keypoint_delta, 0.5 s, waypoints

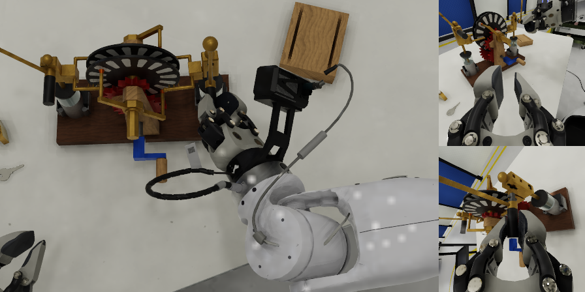R -11 753 306, -40 36 84, 70 71 3, 15. L -227 756 125, 62 -3 79, 79 0 -62, 16. Camera 925, 0 95 31, 100 0 0

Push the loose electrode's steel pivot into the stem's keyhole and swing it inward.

R514498512495514490475492492 L500500500503500497496500502
